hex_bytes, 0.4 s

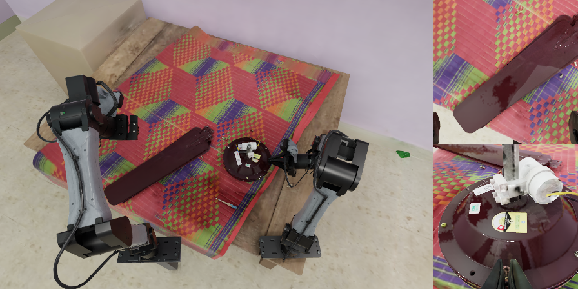R 192 844 450, -90 38 23, 27 6 96, 7. L -302 598 427, -1 88 48, 100 1 0, 98. Camera 923, -2 85 53, 100 2 0

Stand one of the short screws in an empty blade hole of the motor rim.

7DE7FC8088047FA7FAFD0800800800800800800000
